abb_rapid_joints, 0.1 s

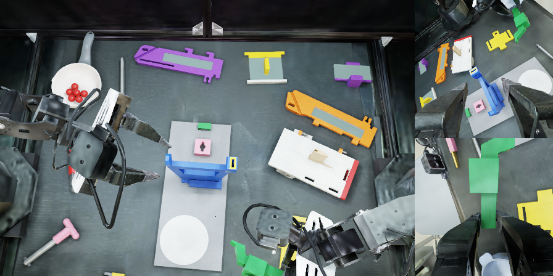R joints 23 -14 38 5 37 42, -162 -147 148, -25 40 -88, 88 -29 -38, 18. L joints 5 -23 32 -23 29 54, 3 64 289, -13 -81 -57, -85 39 -37, 42. Camera -173 -23 868, 35 2 -94, 2 -100 -1
T_ROB_R: MoveAbsJ [23.1,-14.1,38.4,5.5,36.7,42.5], vmax, fine, tool0;
T_ROB_R: g_MoveTo 17.7;
T_ROB_L: MoveAbsJ [5.0,-23.0,31.6,-22.7,28.5,54.3], vmax, fine, tool0;
T_ROB_L: g_MoveTo 42.3;

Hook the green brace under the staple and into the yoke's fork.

T_ROB_R: MoveAbsJ [17.3,-21.1,40.3,9.9,34.9,58.6], vmax, fine, tool0;
T_ROB_R: g_MoveTo 0.0;
T_ROB_L: MoveAbsJ [4.7,-7.6,16.7,-27.9,33.5,72.3], vmax, fine, tool0;
T_ROB_L: g_MoveTo 42.4;
